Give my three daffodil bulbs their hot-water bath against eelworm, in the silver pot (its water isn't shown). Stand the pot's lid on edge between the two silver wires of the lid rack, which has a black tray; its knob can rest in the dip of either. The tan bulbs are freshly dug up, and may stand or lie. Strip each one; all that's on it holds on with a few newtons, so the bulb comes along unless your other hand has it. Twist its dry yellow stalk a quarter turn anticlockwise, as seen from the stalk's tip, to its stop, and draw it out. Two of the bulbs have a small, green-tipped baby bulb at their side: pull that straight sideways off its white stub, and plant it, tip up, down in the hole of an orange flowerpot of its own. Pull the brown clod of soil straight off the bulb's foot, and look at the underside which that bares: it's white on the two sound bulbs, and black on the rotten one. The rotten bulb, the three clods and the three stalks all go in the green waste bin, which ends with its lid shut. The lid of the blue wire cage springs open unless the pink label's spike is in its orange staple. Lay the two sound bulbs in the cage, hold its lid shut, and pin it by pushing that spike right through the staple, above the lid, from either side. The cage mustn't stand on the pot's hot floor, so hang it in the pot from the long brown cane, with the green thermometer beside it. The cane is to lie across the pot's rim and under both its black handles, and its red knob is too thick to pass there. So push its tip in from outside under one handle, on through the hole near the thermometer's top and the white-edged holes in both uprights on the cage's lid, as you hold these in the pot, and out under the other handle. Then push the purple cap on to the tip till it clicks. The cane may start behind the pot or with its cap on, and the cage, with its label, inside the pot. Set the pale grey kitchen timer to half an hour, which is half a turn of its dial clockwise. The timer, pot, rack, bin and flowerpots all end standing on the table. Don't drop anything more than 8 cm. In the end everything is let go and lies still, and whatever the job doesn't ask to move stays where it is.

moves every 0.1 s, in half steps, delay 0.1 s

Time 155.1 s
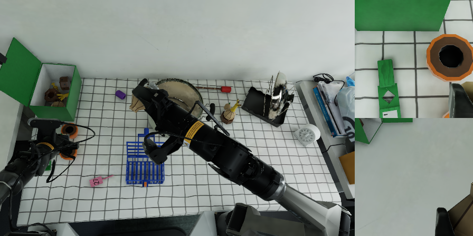C561 R491608314429525566461408494046 L426696323500581559600499501023

R479574490497490468490 L500498498
R477582490495488465490 L500496498
R479574490495490469490
R481580490495490469490
R481586492493490467490
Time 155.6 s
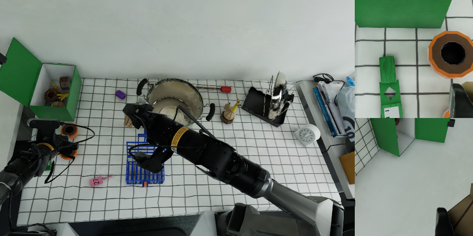C561 R487621312431540560446416493046 L425696322500581558600500501023

R483584492493490469490
R485590493491490469490
R487592491489490469490
R489592493489490469490
R493596493489490469490
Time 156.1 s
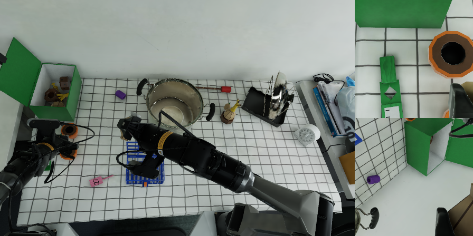C561 R484637310436557552430428493046 L425696322499581558600500501023

R497598494487492469490
R501598494487492469490
R505598492485494469490
R509598491485494471490
R513600493483496470490
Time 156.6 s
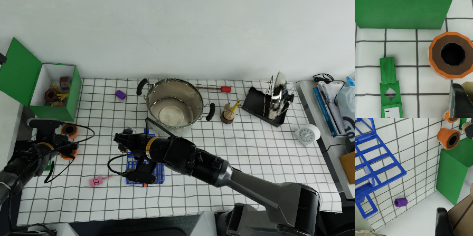C561 R483656307446573542418443494046 L425696323499581558600500501023

R512570497488498479490
R516570495488500479490
R519576494486500477490
R523592492482498472490
R521570494486498477490
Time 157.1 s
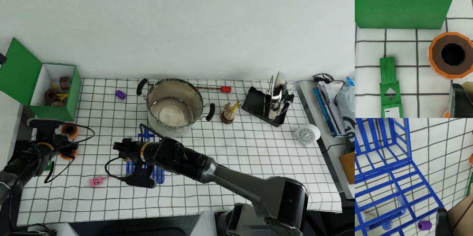C561 R484671305457584534411455498046 L425696323499581558600500501023

R523566492486500479490
R525562492486500481490
R527564492486502479490
R525560492486500481490
R523548494489500483490
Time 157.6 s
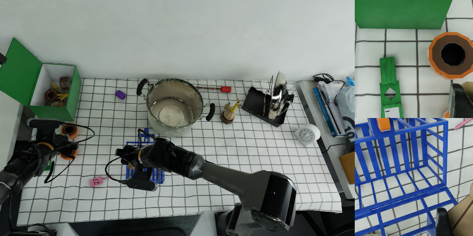C561 R487684303468591525406466501046 L425696323499581558600500501023

R521540494491500485490
R521534494491500487490
R520532496493502489490
R518530496493502489490
R518528498493502489490
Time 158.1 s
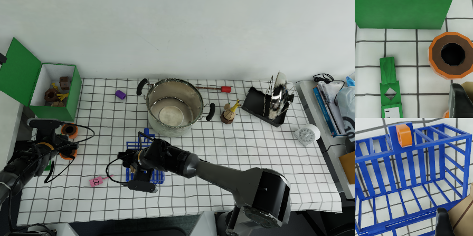C561 R490690301473594520404472503046 L425696323499581558600500501023

R518528498493500489490
R518526498493500489490
R516522497495500492490
R514516499497500494490
R514514499497500494490
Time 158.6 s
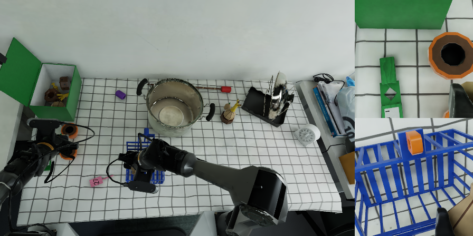C561 R491692300476595518403475503046 L425696323499581558600500501023

R512512501499500494490
R512510501499502494490
R512510501499502494490
R510510501
R508506503
R504504502
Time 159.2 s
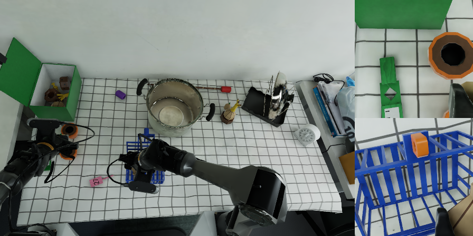C561 R491693300477596517403476504046 L425696323499581558600500501023

hold
hold
hold
hold
R500510500
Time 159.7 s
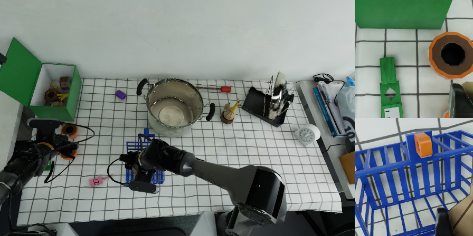C561 R492694300478596517403477504046 L425696323499581558600500501023

R500522500
R502542498
R498556500
R496560500
R494556501
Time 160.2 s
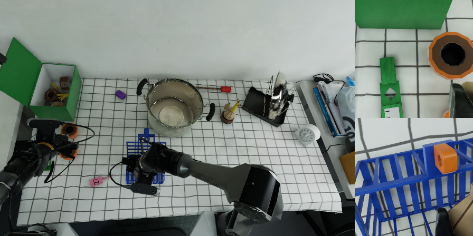C561 R494701299481597516402480505046 L425696323499581558600500501023

R494546501
R492538501
R492528501
R492520501
R492510501
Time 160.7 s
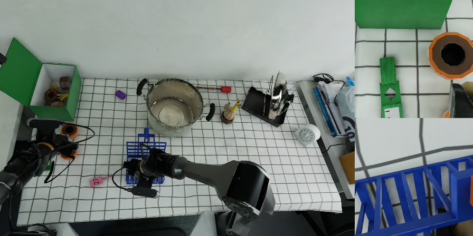C561 R494711299480597516402479505046 L425696323499581558600500501023

R492504501
R492500501502498504514
R494500499500498504509
R496500500500498502507
hold
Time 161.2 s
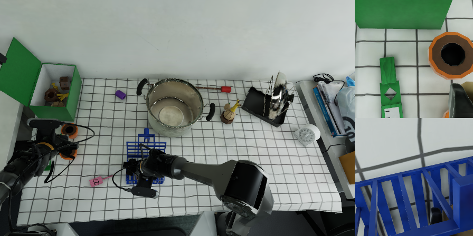C561 R494712299479596517403478504055 L425696323499581558600500501023

hold
hold
R500486500 L499502512
R500470500 L500502526502500500490
R500444498 L500504546
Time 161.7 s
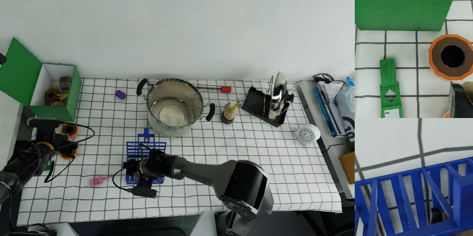C561 R493711299479596517403478503055 L426695324499581559600500501023

R498418500 L501508560504502500490
R498404504502502504520 L499510558
R497402506501504506520 L498510548
R493404513505512514510 L497512530
R490406523508516521500 L498514518
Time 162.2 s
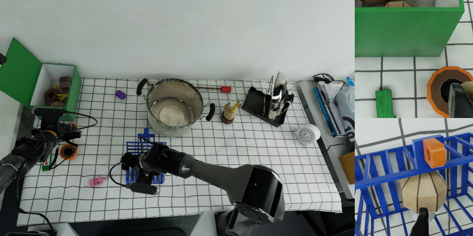C561 R492697301476595518403475504074 L426696334500580561600500500023

R492430521508516519500 L497514510
R490428527510518523500 L497516506
R489420531511522529500 L498518504
R489426531512518527500 L498516504
R489420535511520529500 L496518502
